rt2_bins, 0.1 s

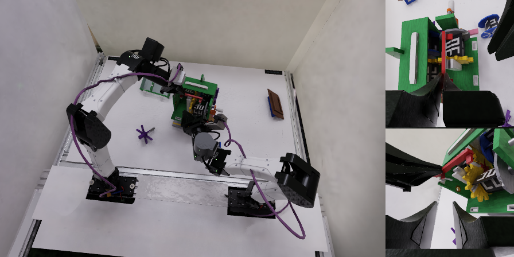R 256 -3 250, 98 20 1, 13 -55 -82, 27. L 345 28 271, -2 -86 -52, -95 18 -27, 5. Camera -161 -50 922, 47 3 -88, 10 -99 2

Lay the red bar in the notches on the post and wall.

0 128 128 128 128 128 128 176 128 128 128 128 128 128 255
